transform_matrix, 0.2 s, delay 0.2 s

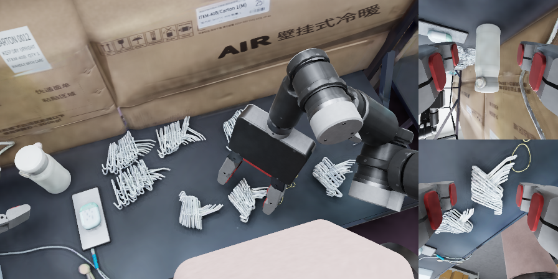R 281 -115 56, -12 16 -98, -80 -61 0, 106. L 422 402 94, 37 -76 -54, 90 44 0, 106. Camera 82 36 897, 38 -11 -92, -29 -96 0
right matrix: 0.594 -0.796 -0.121 0.281 -0.779 -0.606 0.163 -0.115 -0.204 -0.002 -0.979 0.056; gripper: 0.106
left matrix: -0.239 0.896 0.373 0.422 0.481 0.443 -0.756 0.402 -0.844 -0.001 -0.537 0.094; gripper: 0.106

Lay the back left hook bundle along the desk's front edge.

right matrix: 0.594 -0.795 -0.122 0.282 -0.779 -0.606 0.163 -0.116 -0.204 -0.001 -0.979 0.069
left matrix: -0.239 0.897 0.373 0.422 0.482 0.443 -0.756 0.402 -0.843 -0.001 -0.538 0.094
